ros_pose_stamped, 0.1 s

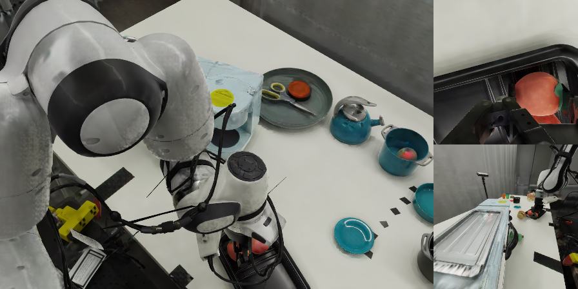R 380 -122 32, 0 1 -100, 57 82 0, 50. Camera 29 -393 982, 45 44 -78, 70 -72 0
pose: {position: {x: 0.3795, y: -0.1221, z: 0.0318}, orientation: {x: -0.301, y: -0.954, z: -0.002, w: 0.003}}
gripper: {position: 0.0498}

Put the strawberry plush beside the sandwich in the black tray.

pose: {position: {x: 0.3782, y: -0.1217, z: 0.0380}, orientation: {x: -0.301, y: -0.954, z: -0.002, w: 0.002}}
gripper: {position: 0.0595}
